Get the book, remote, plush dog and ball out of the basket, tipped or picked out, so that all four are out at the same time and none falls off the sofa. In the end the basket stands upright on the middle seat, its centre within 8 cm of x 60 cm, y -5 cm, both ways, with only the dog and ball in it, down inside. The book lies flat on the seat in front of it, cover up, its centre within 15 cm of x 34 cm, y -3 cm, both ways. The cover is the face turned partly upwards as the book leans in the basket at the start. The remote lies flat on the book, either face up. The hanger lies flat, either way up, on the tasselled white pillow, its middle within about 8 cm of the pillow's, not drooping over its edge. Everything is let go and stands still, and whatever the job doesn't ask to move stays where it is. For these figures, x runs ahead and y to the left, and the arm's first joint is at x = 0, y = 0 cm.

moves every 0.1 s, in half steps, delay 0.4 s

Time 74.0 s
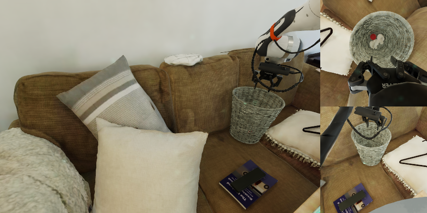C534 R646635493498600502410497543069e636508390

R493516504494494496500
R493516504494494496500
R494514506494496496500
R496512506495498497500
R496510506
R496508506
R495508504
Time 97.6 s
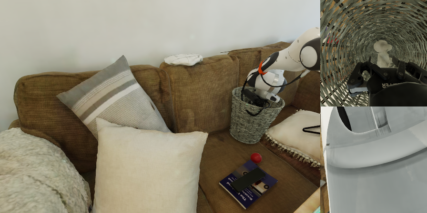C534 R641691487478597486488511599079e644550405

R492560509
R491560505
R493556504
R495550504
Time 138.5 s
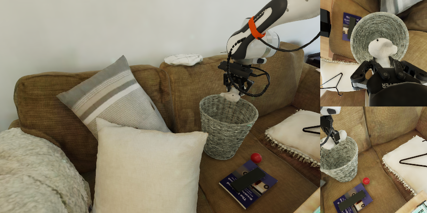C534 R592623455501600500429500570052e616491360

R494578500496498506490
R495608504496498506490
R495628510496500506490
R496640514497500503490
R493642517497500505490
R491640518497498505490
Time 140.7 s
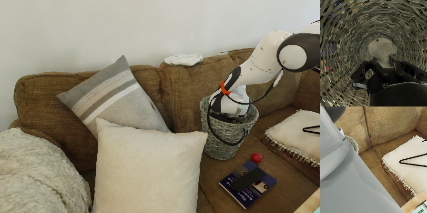C534 R588697452491599488429502570052e608540389

R508508512506498498490
R509508510506498498490
R509508510506498498516
R509508510506498498516
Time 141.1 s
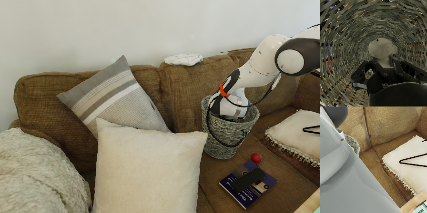C534 R588698453490599489429501570052e608543390

R509508510506498498516
R509508510506498498511
R508506504
R504506501
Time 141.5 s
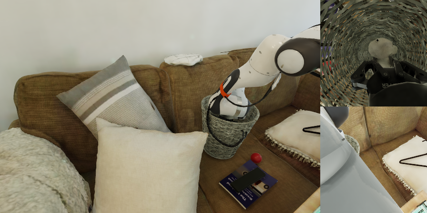C534 R588698453490599489429501570057e609543390

hold
hold
hold
hold
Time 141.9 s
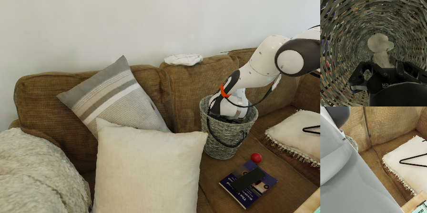C534 R589699454491599491428500570068e609543390

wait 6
R504478501
R505456503
R507420502
R509388501
R513352494
R512328486
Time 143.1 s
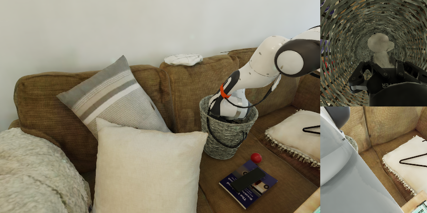C534 R589699455491599491428499569068e609542390

R514316472494500496500
R515312461494502496500
R515312451494502496500
R517316444494502496500
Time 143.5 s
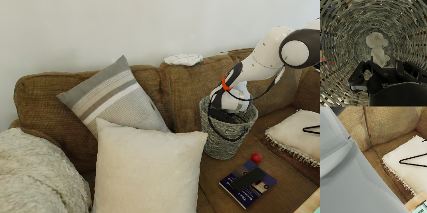C534 R588685459490599494427497569068e610532388

R521318436494502496500
R524322433494502496500
R548336421494500496500
R569350410495498497500
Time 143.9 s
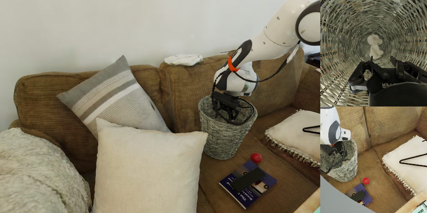C534 R588660459491599495425497566068e611514380

R602384395497496497500
R625414386497494497500
R638448381497492499500
R640470382500490500500
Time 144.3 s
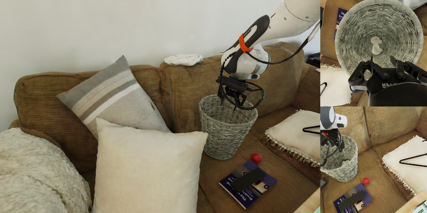C534 R592638455494600496423498563068e617498369

R640486387503488501500
R637494390504488501500
R630514394504488501500
R623530401503488503500
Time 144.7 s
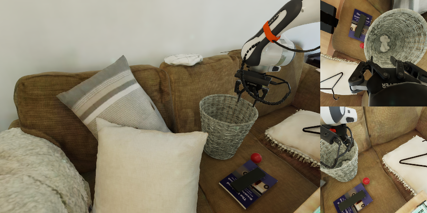C534 R612629443498600496420501560068e627485360

R595566418503488503500
R572596438503490503500
R538612462503494501500
R521624481e484572612
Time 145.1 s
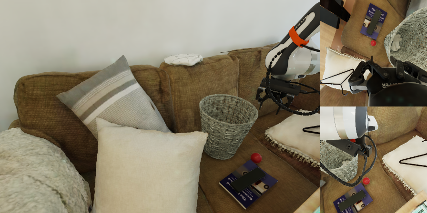C534 R632632431501600498416502554068e634481358

R512614492499498498500e491574608
R504602501
R504576507
R504554511
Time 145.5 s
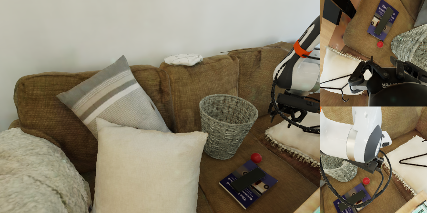C534 R641646423500600500413500549068e636485365

R504530511
R503514510
R502504506
R501500504
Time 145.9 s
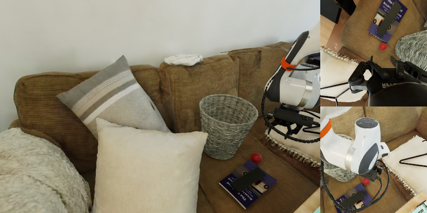C534 R641659422500600499412501548068e635493376

hold
R504500501
R506500500
R506500500
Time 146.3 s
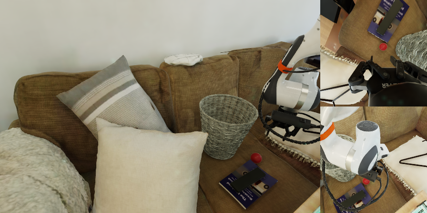C534 R641661423500600499412500547068e635495379

R506500500
R506500500
R506500500
R504500501
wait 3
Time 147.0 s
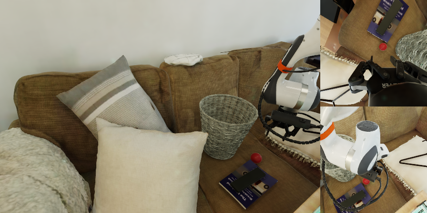C534 R641661423500600500412500548068e635495379

hold
R494518500503494497500
R487536500504488494500
R477568499509478489500
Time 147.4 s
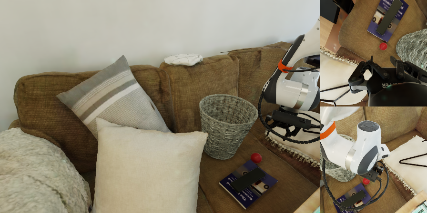C534 R641660423500600500413500549068e635496380

R470596497512472486500
R466616499513468483500
R465628497513466483500
R472620503510470486500
R475610508509474489500
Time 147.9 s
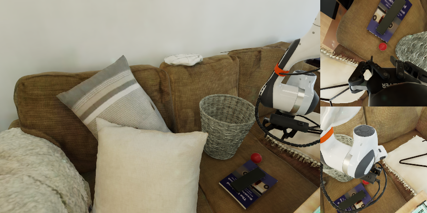C534 R638666423504600505409501541068e634502384

R484590516508482493500
R488574521506486494500
R490564522505490496500e473568515
R492560521503492497500
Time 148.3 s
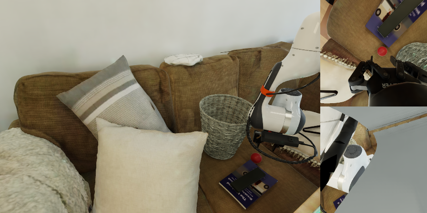C534 R633682421510599511404506528068e630517393

R497556522503494497500
R502556520
R502550518
R503542516
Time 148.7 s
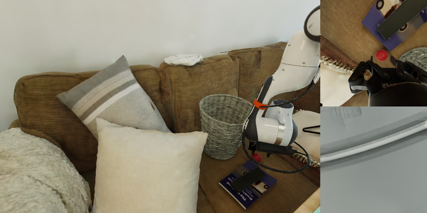C534 R632692423510599513403507523068e628529397

R502528514
R504516511
R503508510
R502502508
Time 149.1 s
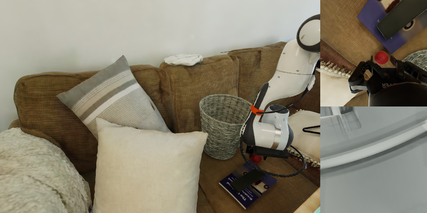C534 R631699424510599513403507522068e628535399

R502500506
R504500505
R504500505503498497460
R504500505503498497460
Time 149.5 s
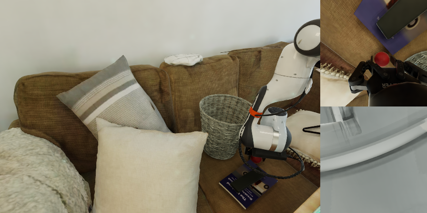C534 R631701425510599513403507522068e628538400

R504500505503498497460
R503502503503498497460
R503502503503498497460
R503502501501500497460
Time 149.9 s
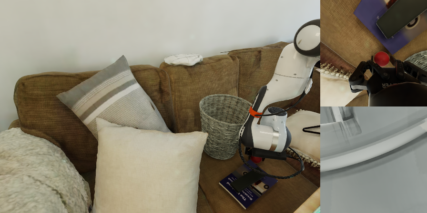C534 R631701425510599513403507522055e628538399

R504502499501500497460
hold
hold
hold
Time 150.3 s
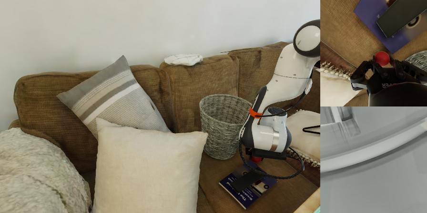C534 R631701426511598514403508521054e627538399

hold
hold
R503502497
R503500497
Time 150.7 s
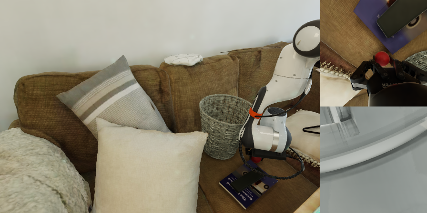C534 R631701426511598515403508521054e626538399

R503500497
R503500497
R503500497
R503500497
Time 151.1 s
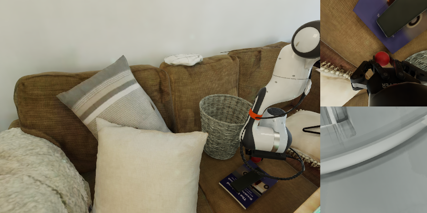C534 R631701426512598515403508521054e625538399

R503500497
R503500497
R503500497
R503500497
hold
R506480494
R511460490
R518418486499504503490
R521378487499508504490
R516340491500524506490
R511314490501536508490e515310424
R504304486499550511490
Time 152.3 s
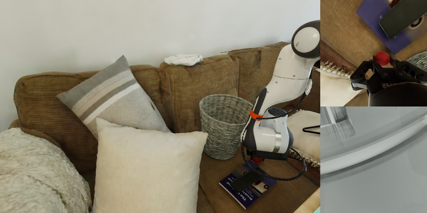C534 R634700424513598514403510522054e626534398

R498298482498556513490
R493298479500560513490
R484310478501558515490
R473352475501546515490
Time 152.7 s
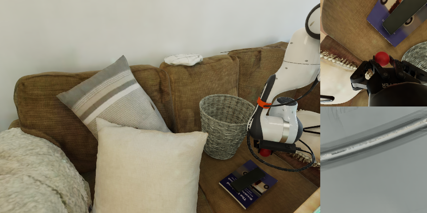C534 R639681424514598513407509536054e626518391

R464358474501552515490
R465358478499560515490
R456354495499568515490e531410349
R437352508500576519490e544418359
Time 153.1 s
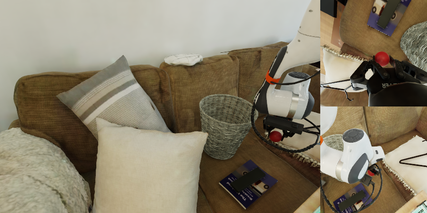C534 R642656424515599509421506560054e620497371

R406368522501582521490e537440387
R382388537499584523490e519464418
R359422557499578521490
R351450578499570517490
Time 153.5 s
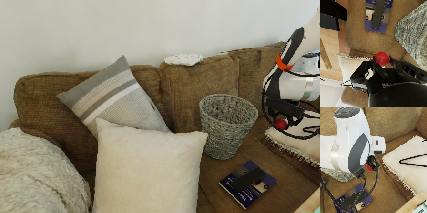C534 R641638425515599506441504580054e617487352

R352472593500564513490
R351490599501560510490
R361504596500552506490
R369512589500548506490
